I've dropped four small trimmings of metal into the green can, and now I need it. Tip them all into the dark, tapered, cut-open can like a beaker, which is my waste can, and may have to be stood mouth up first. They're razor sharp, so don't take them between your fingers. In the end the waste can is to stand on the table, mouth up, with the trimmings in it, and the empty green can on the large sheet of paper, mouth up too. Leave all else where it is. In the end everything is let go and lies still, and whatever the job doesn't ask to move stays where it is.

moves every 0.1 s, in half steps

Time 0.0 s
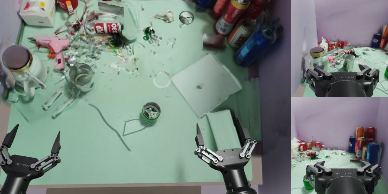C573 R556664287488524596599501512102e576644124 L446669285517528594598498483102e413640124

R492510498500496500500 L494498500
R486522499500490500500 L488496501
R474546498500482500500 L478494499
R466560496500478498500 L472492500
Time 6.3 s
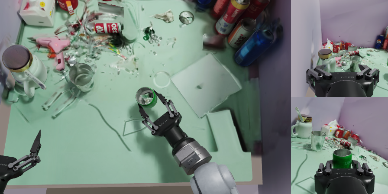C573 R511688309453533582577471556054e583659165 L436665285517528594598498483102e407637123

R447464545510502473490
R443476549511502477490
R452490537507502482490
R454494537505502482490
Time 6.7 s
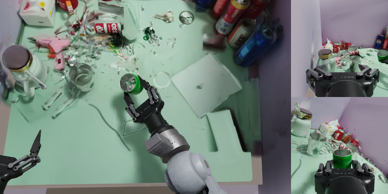C573 R501684317461535585572454552054e577662176 L436665285517528594598498483102e407637123

R451494545505502480490
R450490541507500484490e476504566
R458494535505502486490e481500555
R468500528503502484490
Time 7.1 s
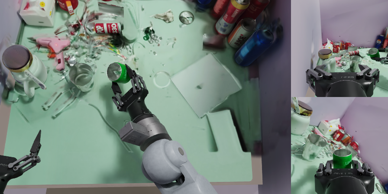C573 R492683325466537587566444550054e572663187 L436665285517528594598498483102e407637123

R469494524503500488490
R479496521504502492490
R483500517504502494490
R485500513502500494490
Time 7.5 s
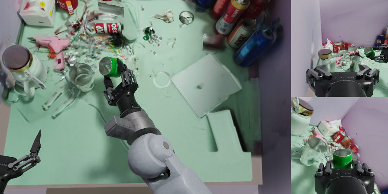C573 R488682329469537588563438548054e568663193 L436665285517528594598498483102e407637123

R491500511502500494490
R491498511502500494490
R489500511
R489498513502502496490
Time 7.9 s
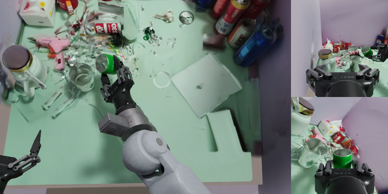C573 R486682331470537588560436547054e566663195 L436665285517528594598498483102e407637123

R492500508
R496500502e503496512
Re507496510
R504500502
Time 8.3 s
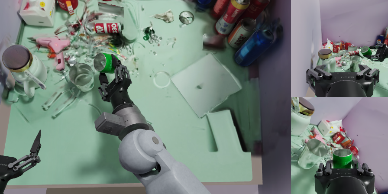C573 R484682331471537588560435547054e566662197 L436665285517528594598498483102e407637123

hold
hold
R498498502504496492490
R494496502507494484490
R488494503511490475490
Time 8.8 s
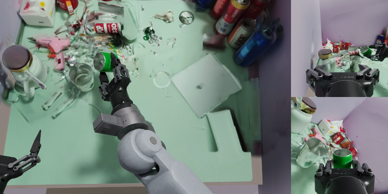C573 R484681332472536589553428546054e568661200 L436666285517528594598498483102e407637123

R482494503514486471490
R484494505516486469490
R482496503514486469490
R482496501514488469490e505492522
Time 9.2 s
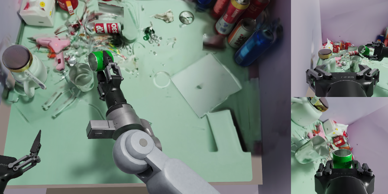C573 R480679333471532590530414540054e572658207 L436666285517528594598498483102e407637123

R484496501516488469490e501494514
R480500497514488471490
R482498497514488469490
R486498499516488469490
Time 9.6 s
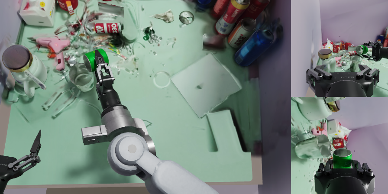C573 R477678332470528591507405531054e573656211 L436666285517528594598498483102e407637123

R486498497516488469490e496500502
R488502497514490469490e490506493
R486506493510492473490
R487510491511492475490
